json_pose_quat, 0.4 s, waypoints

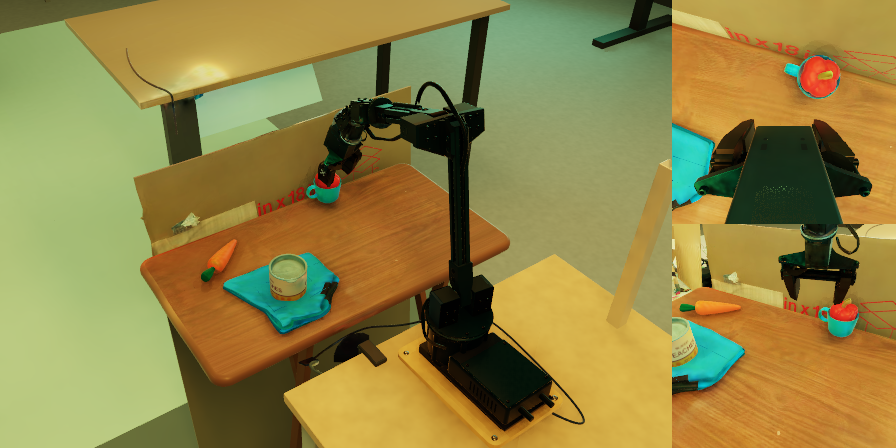R 381 -41 112, 33 9 -94, 26 -97 0, 55. Camera -501 563 818, 65 -45 -61, -56 -83 0
{"arm": {"position": [0.381, -0.041, 0.112], "rotation": [0.022, -0.977, -0.127, -0.171], "gripper": 0.055}}

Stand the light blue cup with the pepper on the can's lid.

{"arm": {"position": [0.408, -0.077, 0.088], "rotation": [0.025, -0.977, -0.124, -0.171], "gripper": 0.056}}
